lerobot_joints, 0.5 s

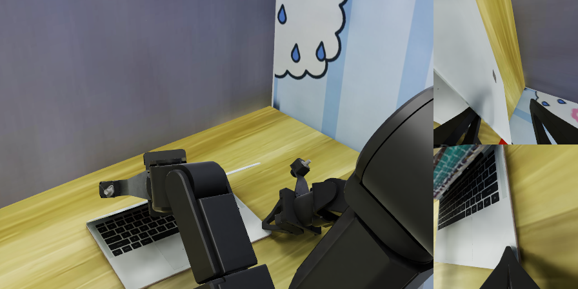R joints -9 1 38 -97 -49 -49 27, 424 14 19, 70 34 -63, -18 -77 -61, 0. L joints 20 -15 -5 111 87 70 -34, 494 195 158, 74 -39 -54, 49 -24 84, 56. Camera -212 620 736, 68 -52 -52, -61 -80 0
{"right_j1.pos": -8.9, "right_j2.pos": 0.9, "right_j3.pos": 38.1, "right_j4.pos": -97.2, "right_j5.pos": -49.0, "right_j6.pos": -48.9, "right_j7.pos": 27.1, "right_grip.pos": 0, "left_j1.pos": 20.2, "left_j2.pos": -15.0, "left_j3.pos": -4.7, "left_j4.pos": 111.1, "left_j5.pos": 87.3, "left_j6.pos": 69.6, "left_j7.pos": -34.4, "left_grip.pos": 56}

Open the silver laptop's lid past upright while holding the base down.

{"right_j1.pos": -9.8, "right_j2.pos": 2.2, "right_j3.pos": 39.3, "right_j4.pos": -96.9, "right_j5.pos": -50.9, "right_j6.pos": -50.3, "right_j7.pos": 26.7, "right_grip.pos": 0, "left_j1.pos": 27.5, "left_j2.pos": -13.4, "left_j3.pos": -3.0, "left_j4.pos": 106.3, "left_j5.pos": 86.6, "left_j6.pos": 65.9, "left_j7.pos": -36.0, "left_grip.pos": 55}
